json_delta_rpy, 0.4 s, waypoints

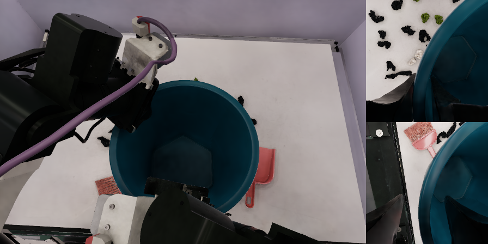R 129 27 348, 16 63 -76, 99 -14 9, 59. L 324 83 337, 46 -44 -77, -62 -78 8, 17. Camera 147 2 763, 34 1 -94, 4 -100 1

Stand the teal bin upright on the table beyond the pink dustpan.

{"right": {"position": {"x": 2.2, "y": 6.7, "z": -12.2}, "rotation": {"roll": -0.3, "pitch": 0.3, "yaw": -0.6}, "grip": 0.71}, "left": {"position": {"x": -0.1, "y": -0.2, "z": 0.0}, "rotation": {"roll": 0.0, "pitch": 0.0, "yaw": 0.1}, "grip": 0.00}}
